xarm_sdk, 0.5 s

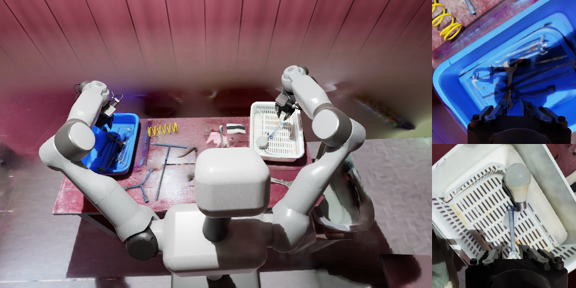R 570 -363 126, 10 -10 -99, 66 75 0, 30. L 545 480 122, 9 15 -98, -83 56 1, 24. Camera -178 12 1158, 51 -4 -86, -5 -100 1
right.set_servo_cartesian([569.6, -363.4, 125.9, -179.7, 8.0, 138.6])
right.set_gripper_position(285)
left.set_servo_cartesian([544.5, 479.8, 122.1, 179.6, 10.2, -124.4])
left.set_gripper_position(233)

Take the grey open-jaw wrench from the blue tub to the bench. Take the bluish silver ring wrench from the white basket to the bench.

right.set_servo_cartesian([582.6, -364.7, 122.2, -180.1, 7.6, 141.6])
right.set_gripper_position(290)
left.set_servo_cartesian([558.2, 485.8, 121.1, 179.9, 9.8, -125.8])
left.set_gripper_position(239)
